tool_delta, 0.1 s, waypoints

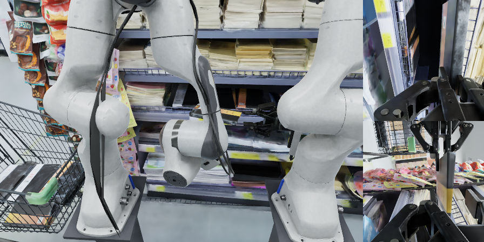R 216 562 770, -99 -3 14, 4 -99 9, 44. L 92 556 769, 39 9 91, 4 -100 8, 13. Camera 700, -3 59 81, 100 5 0

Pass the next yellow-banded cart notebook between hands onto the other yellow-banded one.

R498501527500498498501 L500499501500500500487
